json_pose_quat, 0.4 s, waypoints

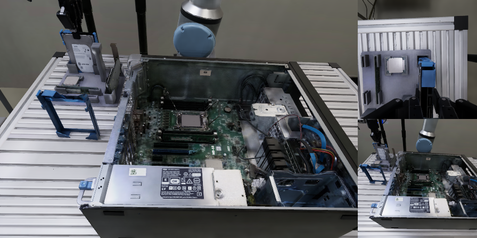R 57 -402 150, 0 0 -100, -100 6 0, 24. Camera 757 -111 482, -69 6 -72, 3 100 5
{"arm": {"position": [0.057, -0.402, 0.150], "rotation": [0.000, 0.686, -0.728, -0.001], "gripper": 0.024}}

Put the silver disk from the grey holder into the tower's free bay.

{"arm": {"position": [0.054, -0.389, 0.289], "rotation": [0.000, 0.686, -0.728, -0.003], "gripper": 0.000}}
